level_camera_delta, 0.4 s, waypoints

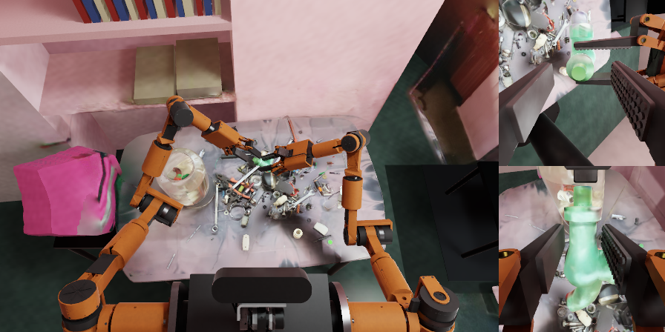R 52 1106 539, -73 67 13, 17 0 98, 33. L 12 1069 548, 66 74 -11, 73 -67 -13, 50. Camera 1453, 0 90 43, 100 0 0

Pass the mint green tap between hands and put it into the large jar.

R500500500500500500467 L513517494500500500498
